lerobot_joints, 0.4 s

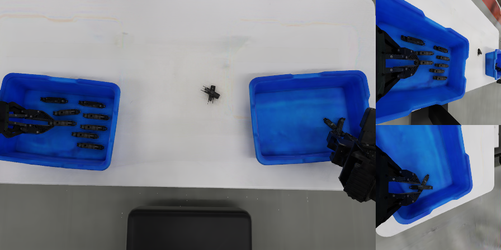R joints -80 -79 118 -116 -114 5 -52, 393 -415 35, 42 -27 -87, -29 -94 16, 25. L joints -46 55 -64 -36 27 -35 -77, 417 401 31, 2 -63 -77, -100 -4 0, 13. Camera 300 8 851, 14 0 -99, 2 -100 0
{"right_j1.pos": -79.8, "right_j2.pos": -79.0, "right_j3.pos": 118.2, "right_j4.pos": -115.7, "right_j5.pos": -113.7, "right_j6.pos": 5.0, "right_j7.pos": -52.2, "right_grip.pos": 24, "left_j1.pos": -46.1, "left_j2.pos": 55.1, "left_j3.pos": -64.2, "left_j4.pos": -36.4, "left_j5.pos": 26.7, "left_j6.pos": -35.1, "left_j7.pos": -77.2, "left_grip.pos": 13}

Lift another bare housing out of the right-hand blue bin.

{"right_j1.pos": -78.8, "right_j2.pos": -77.8, "right_j3.pos": 118.7, "right_j4.pos": -114.5, "right_j5.pos": -113.3, "right_j6.pos": 3.7, "right_j7.pos": -51.5, "right_grip.pos": 23, "left_j1.pos": -46.1, "left_j2.pos": 54.6, "left_j3.pos": -64.6, "left_j4.pos": -36.0, "left_j5.pos": 25.5, "left_j6.pos": -34.9, "left_j7.pos": -75.6, "left_grip.pos": 12}
